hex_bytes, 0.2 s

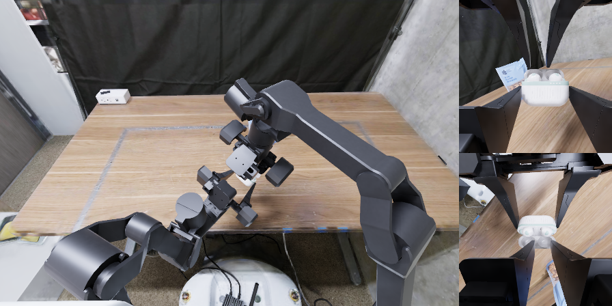R 49 442 378, -11 96 26, -72 -26 64, 21. L 30 485 365, 66 -6 75, 73 28 -62, 57. Camera 631, -1 73 69, 100 1 0

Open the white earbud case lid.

8098317FA8008067F5B5681780380280E7FF804CF3
